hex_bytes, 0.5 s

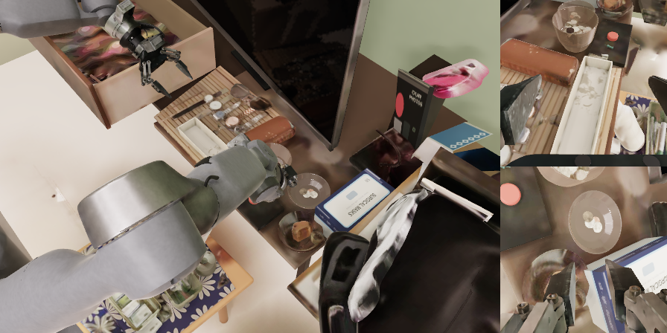R 90 865 587, 32 85 42, 77 -49 41, 28. L -188 817 887, 70 52 -49, -57 -1 -82, 88. Camera 1037, 0 80 60, 100 0 0

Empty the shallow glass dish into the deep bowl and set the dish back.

86573FB5088F70F53CB3F80D7ED7F180980D7FF000
